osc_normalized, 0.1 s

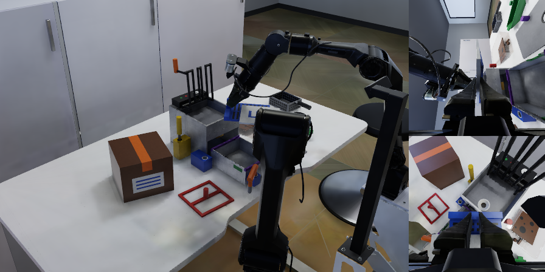R 399 -25 204, 41 34 -85, 63 -78 0, 12. L 279 -20 180, 80 -60 -2, 0 3 -100, 5. Camera -366 801 762, 63 -58 -52, -68 -73 0

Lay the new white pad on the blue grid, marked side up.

[0.000, 0.000, 0.000, 0.000, 0.000, 0.000, 1.00, 0.015, 0.013, -0.003, -0.004, 0.002, -0.002, 1.00]
